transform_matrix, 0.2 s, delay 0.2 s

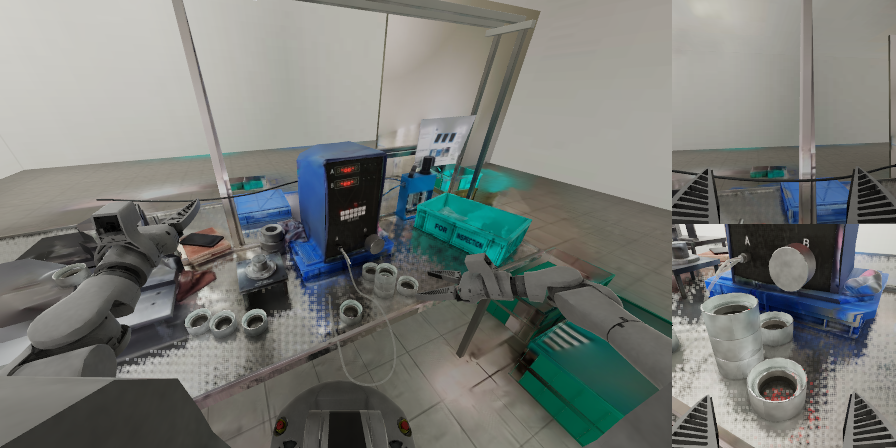R 334 -273 51, 51 71 -48, 82 -58 0, 119. L 278 440 368, 96 25 8, 26 -97 0, 119. Base. Camera -233 27 612, 87 0 -50, 0 -100 0
right matrix: 0.281 0.816 0.505 0.334 0.395 -0.578 0.714 -0.273 0.875 -0.001 -0.484 0.051; gripper: 0.119
left matrix: -0.078 0.256 0.964 0.278 -0.024 -0.967 0.255 0.440 0.997 -0.003 0.081 0.368; gripper: 0.119
base: 0.000 0.000 0.000

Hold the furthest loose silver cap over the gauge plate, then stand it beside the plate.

right matrix: 0.288 0.815 0.503 0.347 0.392 -0.579 0.715 -0.248 0.874 -0.009 -0.486 0.035
left matrix: -0.077 0.256 0.963 0.278 -0.024 -0.967 0.255 0.440 0.997 -0.003 0.081 0.368
